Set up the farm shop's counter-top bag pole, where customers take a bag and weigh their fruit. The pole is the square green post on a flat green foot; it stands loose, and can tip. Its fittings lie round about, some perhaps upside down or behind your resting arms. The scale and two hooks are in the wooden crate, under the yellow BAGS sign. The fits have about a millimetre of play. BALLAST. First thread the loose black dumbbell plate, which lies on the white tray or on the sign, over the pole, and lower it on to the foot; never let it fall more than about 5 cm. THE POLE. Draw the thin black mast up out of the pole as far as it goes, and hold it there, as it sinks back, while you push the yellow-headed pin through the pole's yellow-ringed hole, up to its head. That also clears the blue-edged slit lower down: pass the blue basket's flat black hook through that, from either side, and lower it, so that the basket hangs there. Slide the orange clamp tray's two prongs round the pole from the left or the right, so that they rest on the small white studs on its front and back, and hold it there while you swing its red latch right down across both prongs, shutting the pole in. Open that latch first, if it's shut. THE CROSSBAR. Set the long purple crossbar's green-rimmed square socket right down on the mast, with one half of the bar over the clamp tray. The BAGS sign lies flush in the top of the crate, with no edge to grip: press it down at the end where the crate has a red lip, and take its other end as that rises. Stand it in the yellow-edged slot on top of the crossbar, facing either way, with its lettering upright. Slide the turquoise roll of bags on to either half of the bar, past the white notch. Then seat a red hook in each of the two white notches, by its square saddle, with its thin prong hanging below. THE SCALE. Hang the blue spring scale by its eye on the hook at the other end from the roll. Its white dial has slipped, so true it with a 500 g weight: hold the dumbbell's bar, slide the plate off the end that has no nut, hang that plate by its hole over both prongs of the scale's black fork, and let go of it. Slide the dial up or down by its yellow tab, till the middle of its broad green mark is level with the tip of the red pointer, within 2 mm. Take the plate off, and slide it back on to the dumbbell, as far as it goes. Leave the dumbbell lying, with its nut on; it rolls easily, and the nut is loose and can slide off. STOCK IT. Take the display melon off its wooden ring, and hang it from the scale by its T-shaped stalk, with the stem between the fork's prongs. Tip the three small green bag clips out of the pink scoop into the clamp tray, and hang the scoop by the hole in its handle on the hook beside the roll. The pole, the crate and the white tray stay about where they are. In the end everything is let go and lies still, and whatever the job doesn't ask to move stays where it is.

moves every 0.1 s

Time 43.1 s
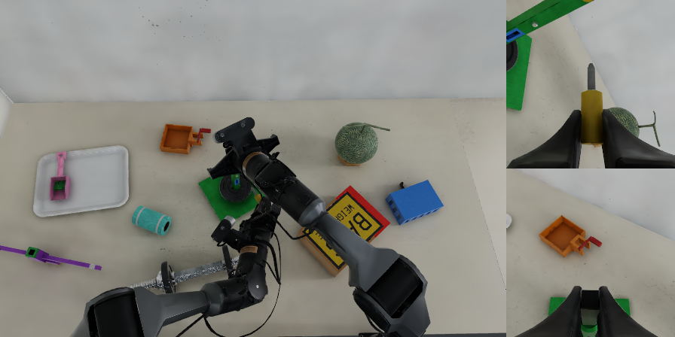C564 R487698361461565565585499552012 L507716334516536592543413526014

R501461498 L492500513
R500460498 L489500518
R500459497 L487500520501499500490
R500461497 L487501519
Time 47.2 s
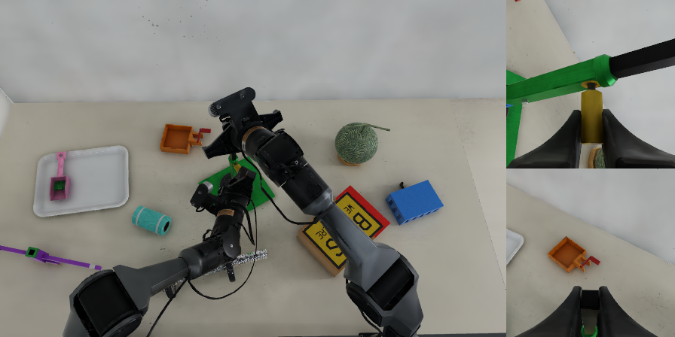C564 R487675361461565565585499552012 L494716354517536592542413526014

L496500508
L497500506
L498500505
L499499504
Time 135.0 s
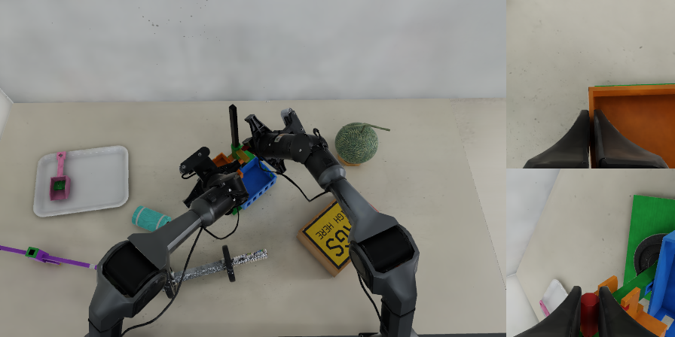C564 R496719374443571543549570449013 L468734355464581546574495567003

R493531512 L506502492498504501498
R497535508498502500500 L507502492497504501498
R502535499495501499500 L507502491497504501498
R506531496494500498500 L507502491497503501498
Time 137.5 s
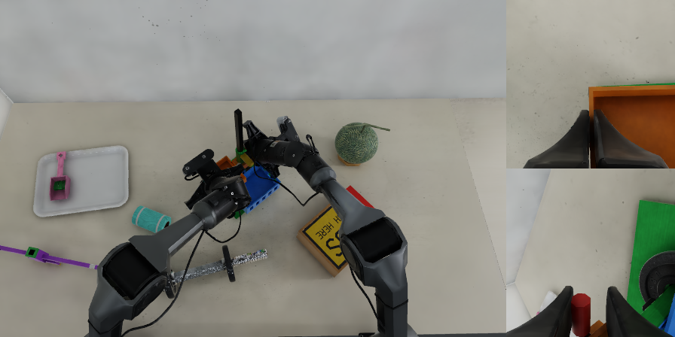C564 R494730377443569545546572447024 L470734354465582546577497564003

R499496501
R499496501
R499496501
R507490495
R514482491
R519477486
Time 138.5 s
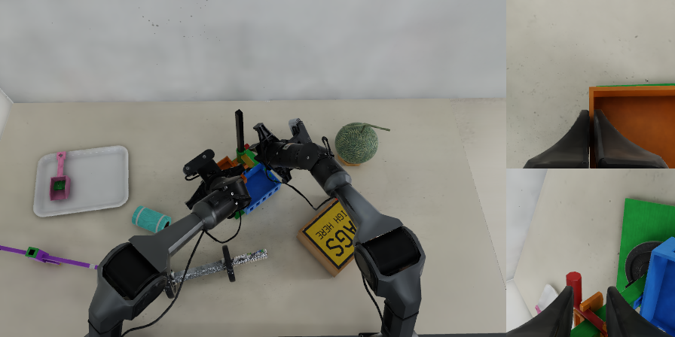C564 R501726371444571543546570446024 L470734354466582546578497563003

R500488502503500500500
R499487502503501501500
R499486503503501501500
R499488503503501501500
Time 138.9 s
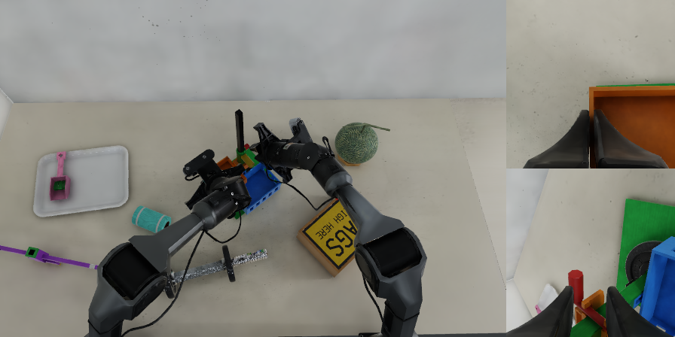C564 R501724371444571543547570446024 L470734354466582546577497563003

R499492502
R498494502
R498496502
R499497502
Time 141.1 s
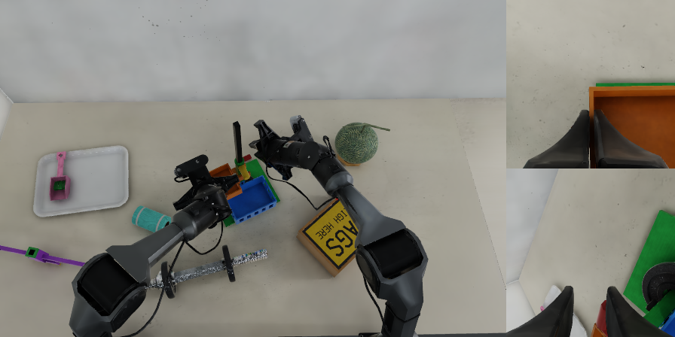C564 R501722372444569545546572447024 L467735351478582552589495545003

L485500501500499503498
L487501500499496503498
L489501499499495503498
L488501500499495503498
L488501500499495503498
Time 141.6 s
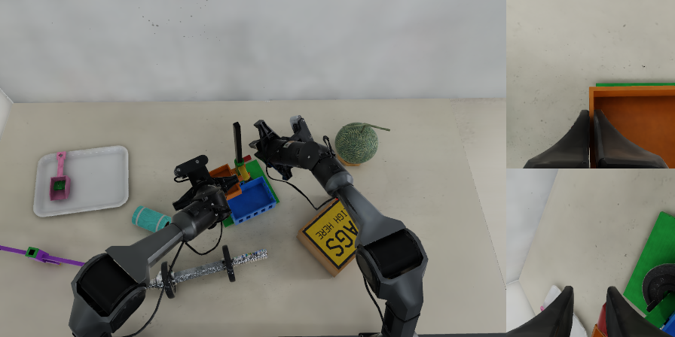C564 R501722372444569545546572447024 L467735351478582552589495545003

L489500500500495502498
L489500500500495502498
L489501500499495502498
L489501501499496502498
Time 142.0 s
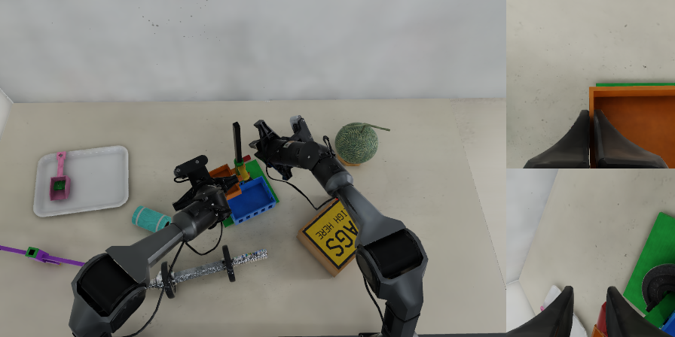C564 R501722372444569545546572447024 L467735351478582552589495546002

L490501501500496502498
L490500501500496502498
L491500501500497502498
L492501501
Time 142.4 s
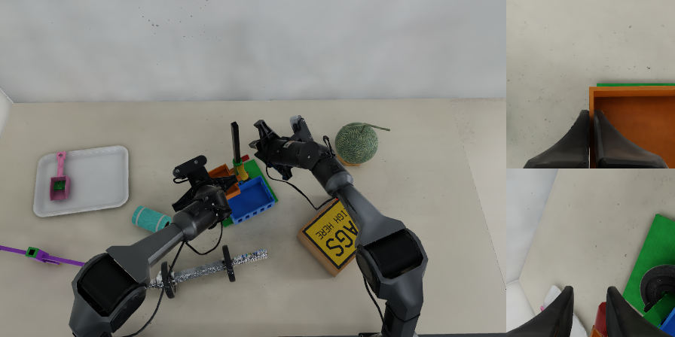C564 R501722372444569545546572447024 L466735351476582551588496548003

L494501502
L494500502
R506493488499501501500 L497501501
R512485476498502501500 L500501501500500501498
R516479467497502502500 L503501501500501500498
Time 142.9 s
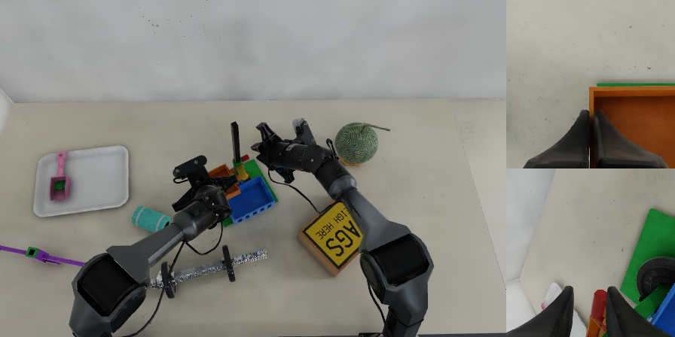C564 R503720368444569546545571446024 L466735351476582551588496548003

R512484475 L502501501
R508484473498499501540 L502501502500501500528
R507483468498498500540 L502501502500501500528
R507480462498498501540 L504500502500502500519
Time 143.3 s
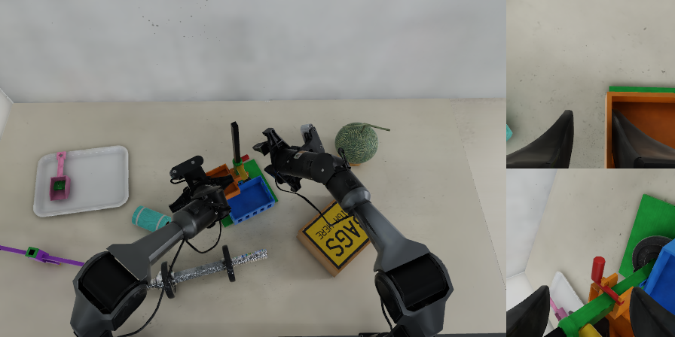C564 R506712360443568546543572446065 L463736350471582549586499551028

R504485471498498501540 L513497502502505498500
R503479464499496501530 L515484499502505497500
R503472455501495501513 L516471495502505497500
R503469451502494501500 L509465495501502496500
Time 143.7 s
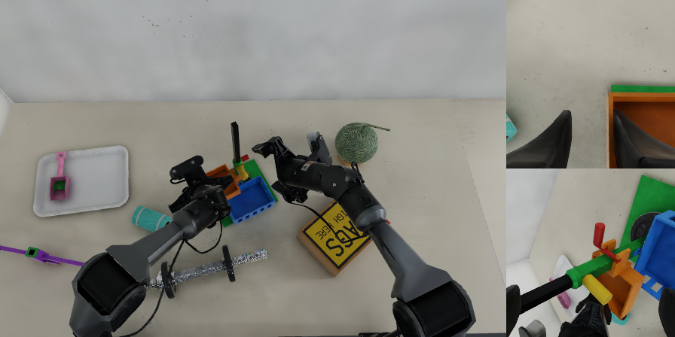C564 R507703349440566545544574449101 L463733349471583548586500552029

R502470455502494501500 L504462496502500495500
R502475459502494501500 L500465497502498494500
R502486471500496500500 L501474498502500495500
R502487471501496501500 L491480501501496493500
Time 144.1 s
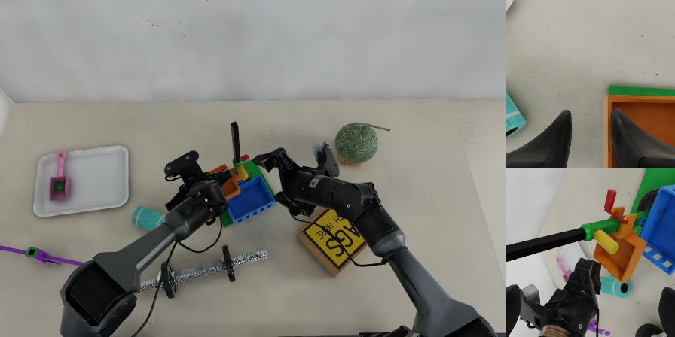C564 R508693338437563545545577455101 L462726348472584547584497555029

R503485467501496501500 L481484502500493492500
R503480462502495501500 L478485503501491490500
R502486471501496501500 L488488503501495492500
R504488471502497501500 L489490502501495492500
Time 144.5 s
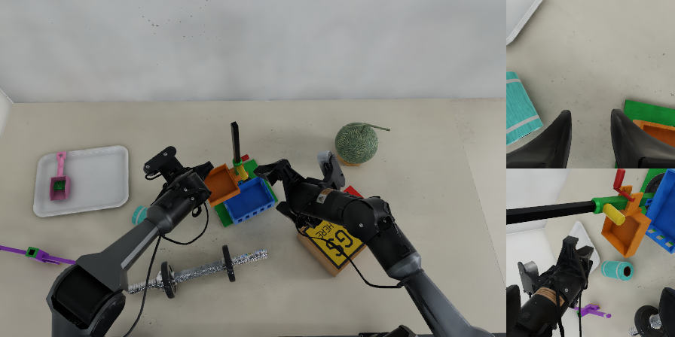C564 R509686329434560545545580460101 L453724348472586542576493565029

R505487467502497502500 L485491501501494491500
R505483461503496503500 L481490501501492489500
R504488471502496502500 L488490502502495492500
R503489471503497502500 L488491502503495491500
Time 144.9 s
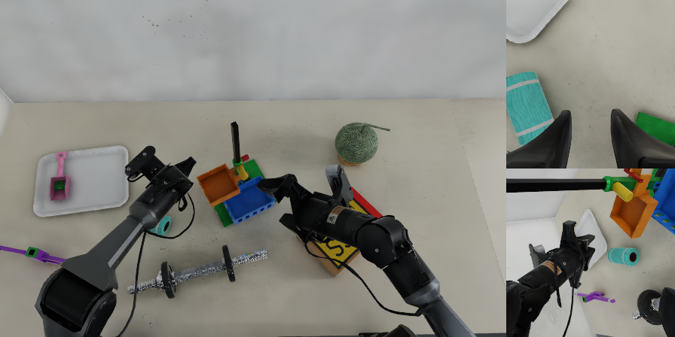C564 R510680319430555545543583465101 L445723347473589536566490574029

R501489466503496504500 L485492501503493491500
R501488464504496505500 L482492501503491490500
R501492477503498503500 L477492502503489488522
R501497490 L473492501504486487522
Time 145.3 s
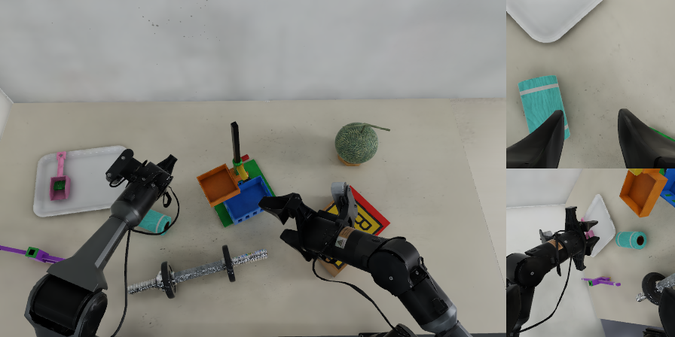C564 R510675310426550544540586470101 L436724344476592531553486584045

R502502498 L469493500504484486511
R502503499 L469493499504484486500
R501503499 L470494498505484486500
R501502499 L470494498505484487500
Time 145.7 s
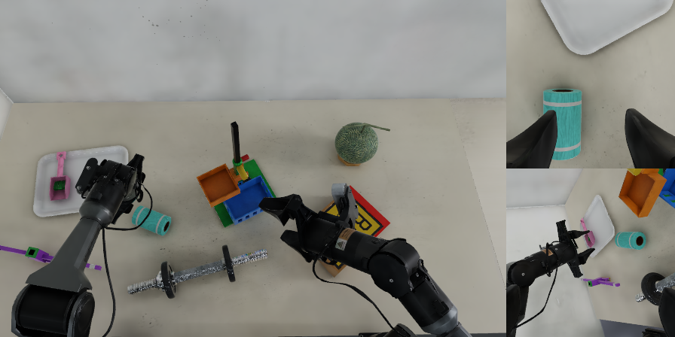C564 R510676309426550544541586470101 L422725341482595524529482594051

R501502500 L471495497506483487500
L471495497506483487500
L471495497507483488500
L471495497507483489500
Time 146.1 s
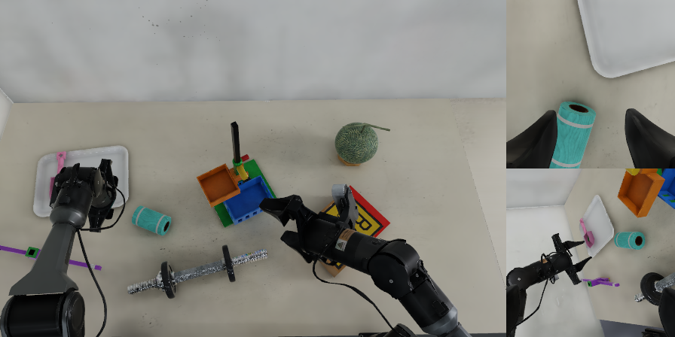C564 R511676309426550544541586470101 L411726336489597521502480598051

L472496496507482489500
L472496495507482489500
L472496495507482490500
L471496494507482491500
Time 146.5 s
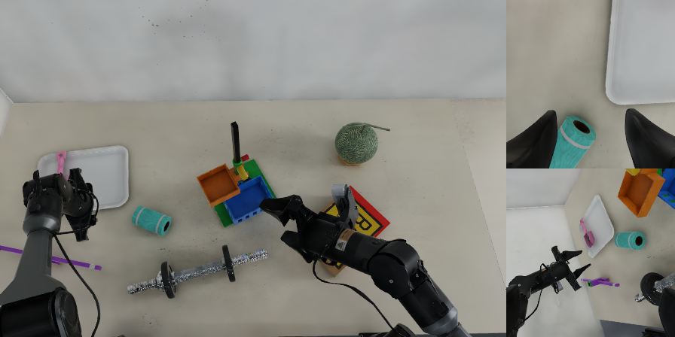C564 R511676309426550544540586470101 L400728331496598519475480595051

L472497493507482491500
L472498493508482491500
L472498492508482491500
L472497492508481492500
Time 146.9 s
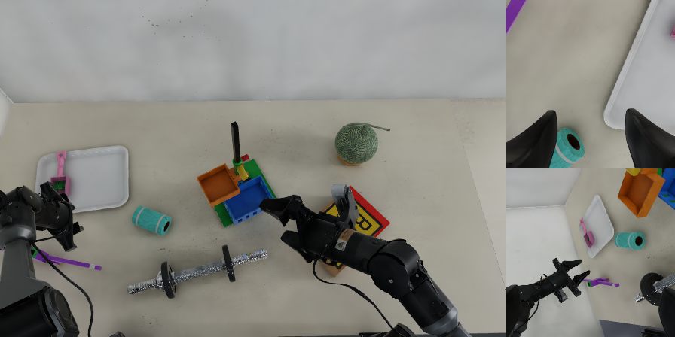C564 R511676309426550544541586470101 L391729324503598522450483585051

L472497492508481492500
L472499491508481492500
L473500489507481492500
L473501488507482492500
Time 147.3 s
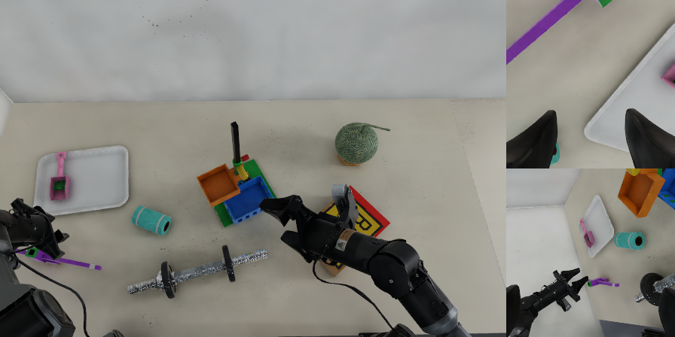C564 R511676309426550544541586470101 L381730318508596528429485569051

L474503488507482492500
L474504487507481492500
L475504486507481492500
L475503486507481492500
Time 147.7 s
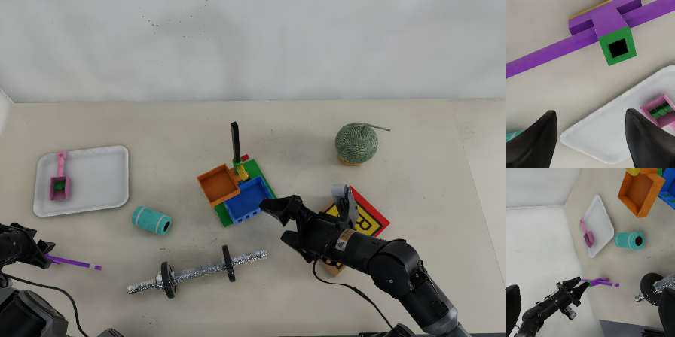C564 R511676309426550544541586470101 L373732312511593536413491549051

L483502493505488496500
L484502494505490496500
L485502494505490497500
L484502493506489497500
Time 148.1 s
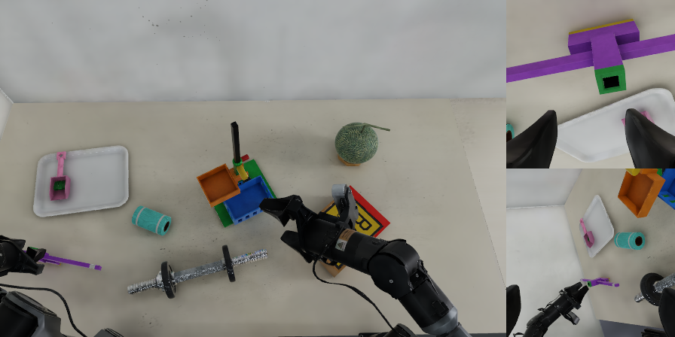C564 R511676309426550544541586470101 L368733307512590541406496535051

L488501497505493499500
L489502499504494500500
L490503500504494500500
L490503500504494500500
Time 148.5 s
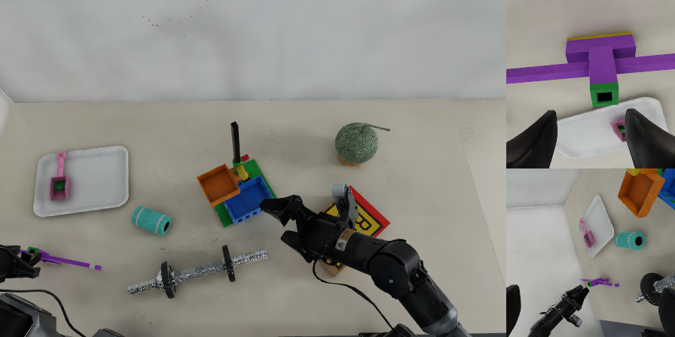C564 R511676309426550544541586470101 L366734305512588545404500526051

L489503500503495501500
L488503500503495501500
L488503500503495502500
L488503500503495502500
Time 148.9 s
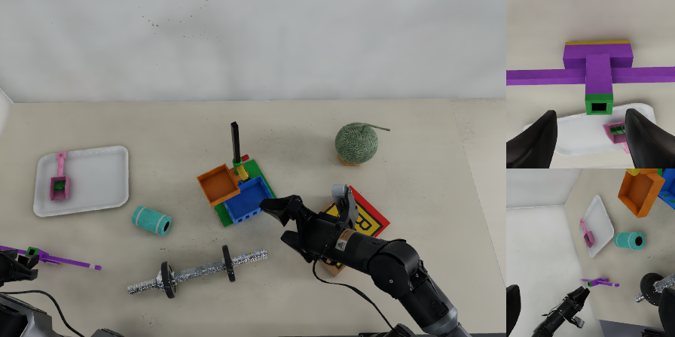C564 R511676309426550544541586470101 L365736304512587548402502521051

L490502502503496503500
L492501503502498504500
L493500504501499504500
L493499504501500504500
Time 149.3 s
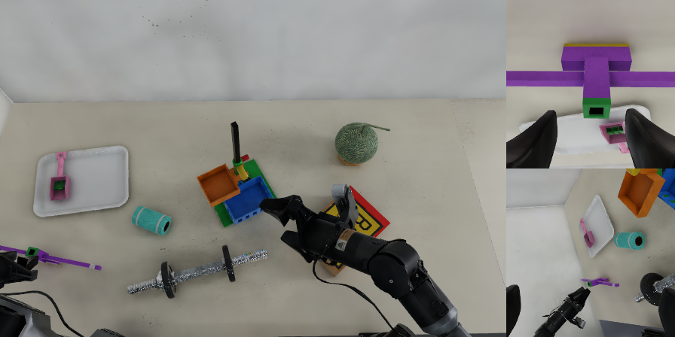C564 R511676309426550544541586470101 L364736303512586549402503518051

L493499504501500504500
L493499504501500504500
L494499504501500504500
L496499503
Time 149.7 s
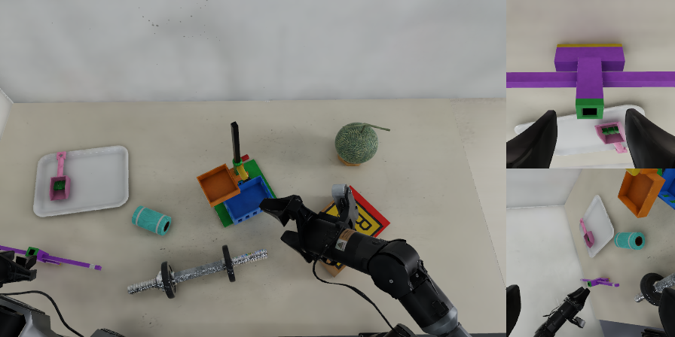C564 R511676309426550544541586470101 L362736303509587549402500518051

L498499502
hold
hold
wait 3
L502508505
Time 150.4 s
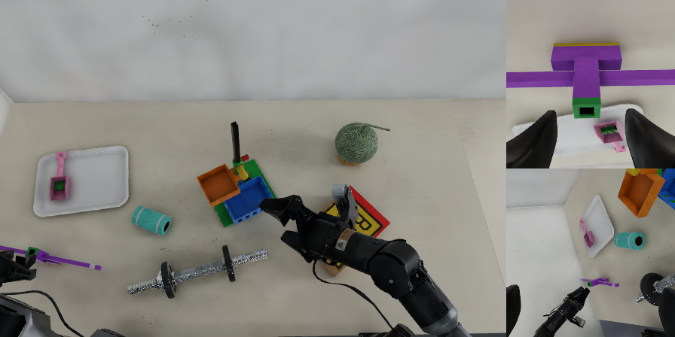C564 R511676309426550544541586470101 L362736304508586550402499518051

L504516509
L505523511
L505527511
L504521508
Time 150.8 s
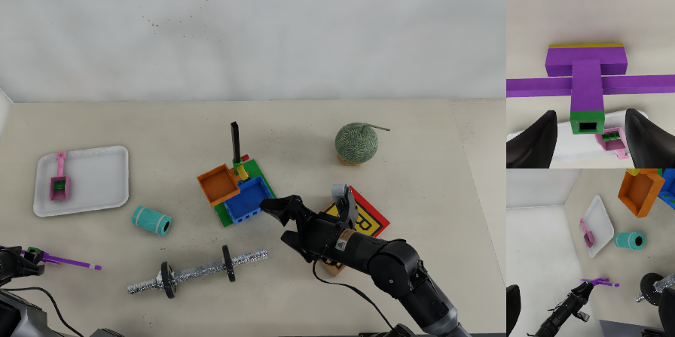C564 R511676309426550544541586470101 L363743308508586550402498518051

L503515505
L503510503
L503509502
L503507500
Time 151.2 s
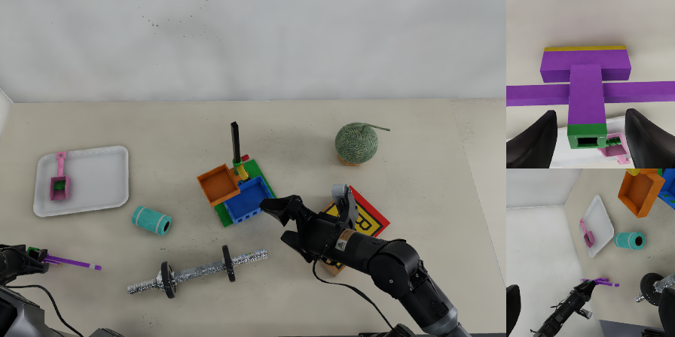C564 R511676309426550544541586470101 L363745309507586550402498518051

L503505499
L502503499
L502503499
L502503499500500498460
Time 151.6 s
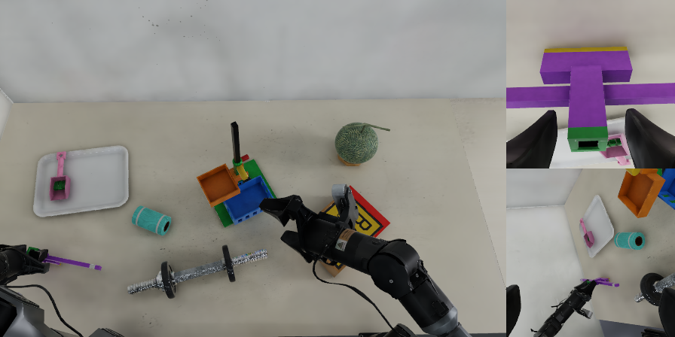C564 R511676309426550544541586470101 L363746309508586550402498518044

L502503499500500498460
L502502499500500499463
L502501499500500499477
L501501499500500499477
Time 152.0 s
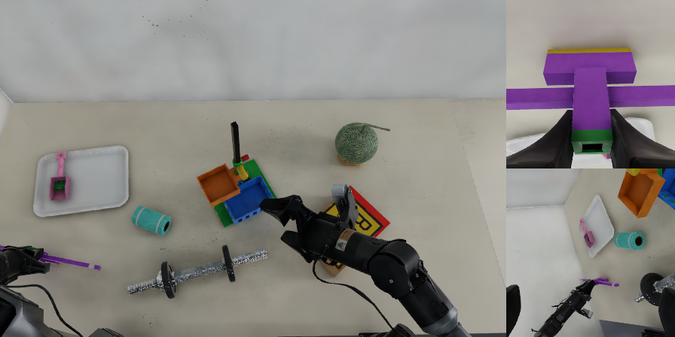C564 R511676309426550544541586470101 L364746309508586550402499518024

L501501499500500499477
L501491499
L501482499
L501475499
L498468499
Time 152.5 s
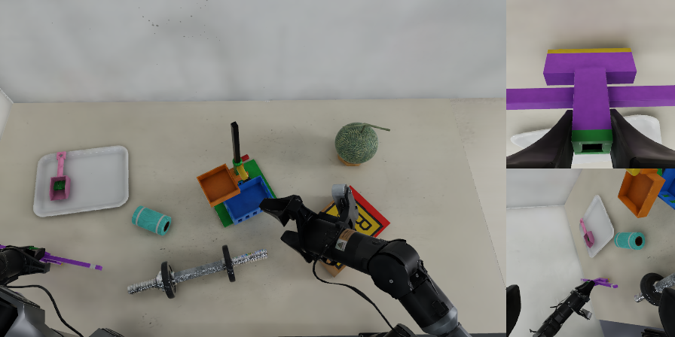C564 R511676309426550544541586470101 L366744309511586549402502519024

L495473500500499503490
L494481500500499503490
L495487500500500503490
L495489501501500503490
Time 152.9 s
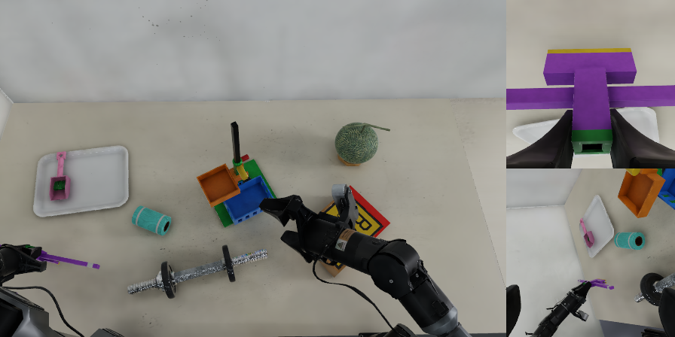C564 R511676309426550544541586470101 L365741309511586549402502518024

L495489501501500503490
L494489501501500503490
L495491501
L497495500
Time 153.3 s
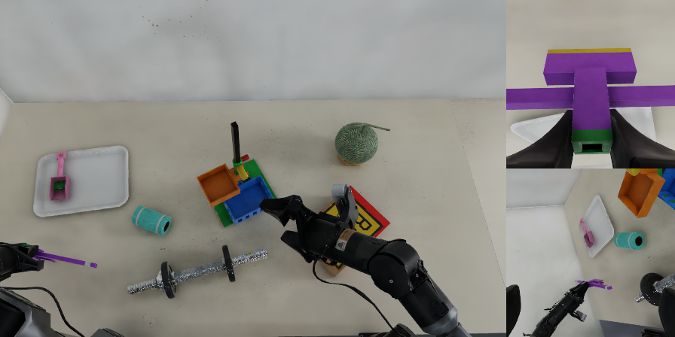C564 R511676309426550544541586470101 L364738309509586550402500518024

L499498499
hold
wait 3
L511492506502504503490
L523485513503508506490
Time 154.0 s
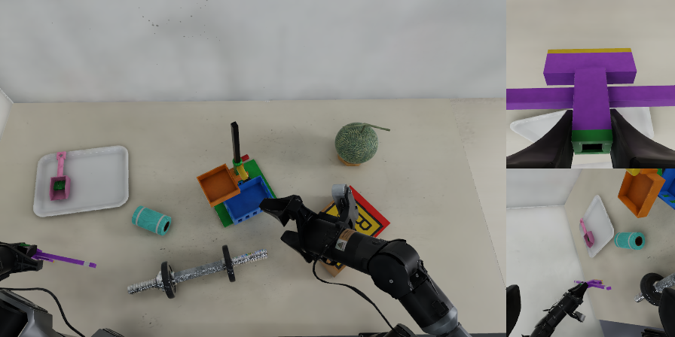C564 R511676309426550544541586470101 L365736310508586550402498519024

L532481517504511507490
L526488514503508505490
L526489513504508505490
L530487514505509506490
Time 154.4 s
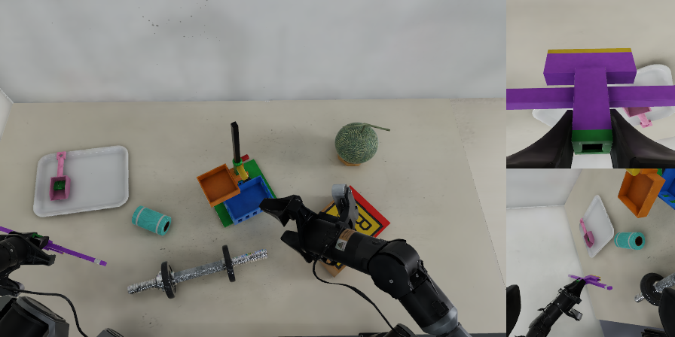C564 R511676309426550544541586470101 L375730314508585552405491530024

L536484516506511507490
L525489512505507506490
L526490512505507506490
L530489512506508507490
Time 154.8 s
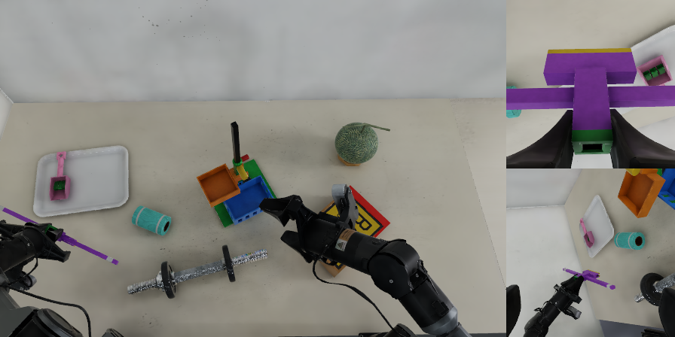C564 R511676309426550544541586470101 L384726318508583555409483539024

L537486514507510508490
L526490510505507505490
L526491510506507505490
L530490510507508506490
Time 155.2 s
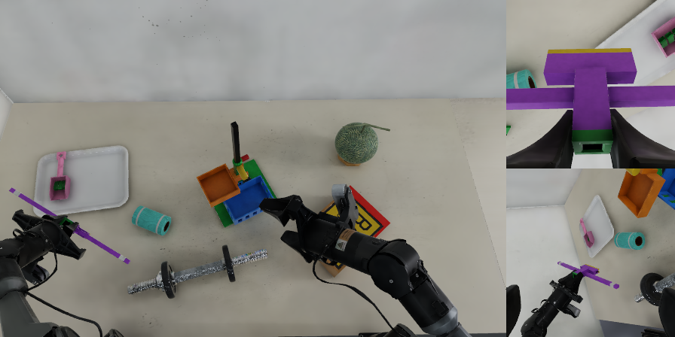C564 R511676309426550544541586470101 L394721321509580559415475547024

L537487512508509507490
L539486511509510507490
L539486510510509506490
L539486509510508506490
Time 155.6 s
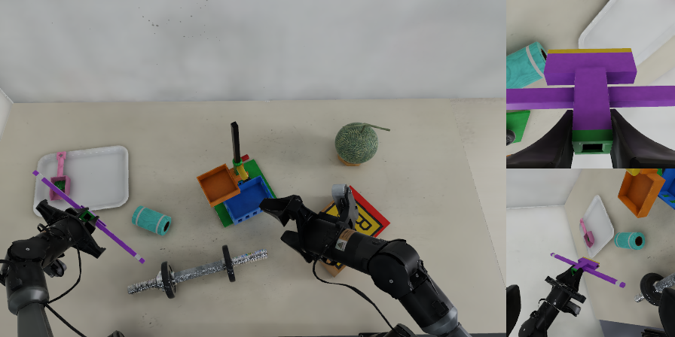C564 R511676309426550544541586470101 L408716325511575565425463555024

L526491507508505503490
L525490507508504503490
L529489507510506503490
L537485507512507504490
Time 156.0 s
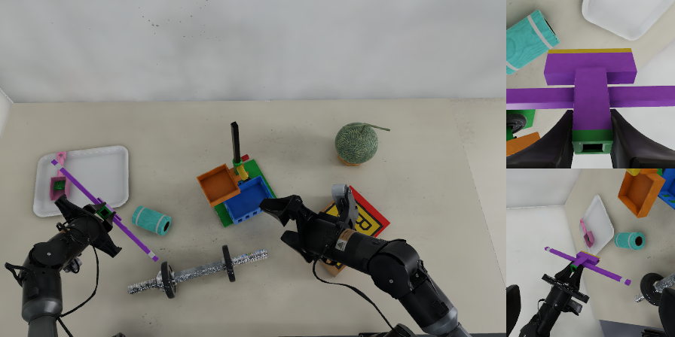C564 R511676309426550544541586470101 L419713326513570570432455558024

L525490506509504502490
L525488505509503501490
L529487504510505501490
L536483504513506501490
